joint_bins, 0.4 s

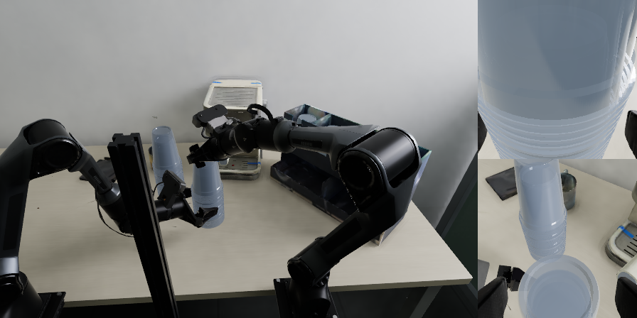R joints 35 73 -44 2 15 -1, 290 -86 242, 65 47 -60, 58 -81 -1, 80. L joints -53 118 -38 1 -56 -1, 279 -64 81, 57 -75 -34, -79 -61 1, 100. Camera -363 -133 664, 82 -5 -56, -6 -100 0

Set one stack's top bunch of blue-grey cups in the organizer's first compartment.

128 133 132 131 119 124 205 127 138 119 127 124 128 255
